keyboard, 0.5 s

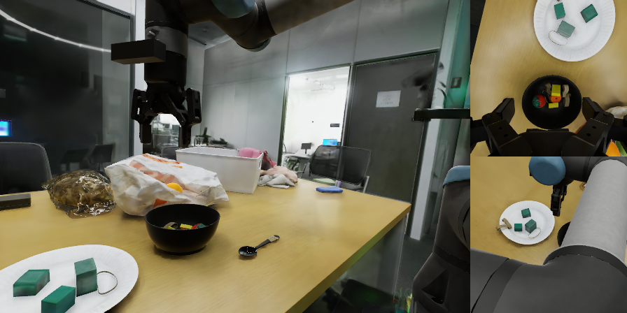R -134 35 437, 0 100 0, -91 0 41, 85. Camera 276, 1 12 99, 100 -7 0

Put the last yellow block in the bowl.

esc
